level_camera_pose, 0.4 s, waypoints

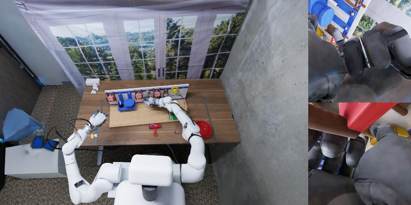R -55 1276 895, -13 41 90, 99 6 11, 10, tips -51 -148 239, -49 -165 239, -21 -128 155, -1 -126 152, 16 -134 143. L -366 1123 609, -10 77 63, 38 -56 74, 30, tips -72 153 216, -71 190 216, -33 154 119, -11 157 116, 4 170 108. Camera 1381, 0 83 55, 100 0 0
R486819474487541590599506511010t500500500i500500500m500500500r500500500l500500500 L409781402490577563538444574030t500500500i500500500m500500500r500500500l500500500

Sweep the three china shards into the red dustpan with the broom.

R486819474487541590599505511021t498504502i499497501 L409781402490577563538444574032i500499500
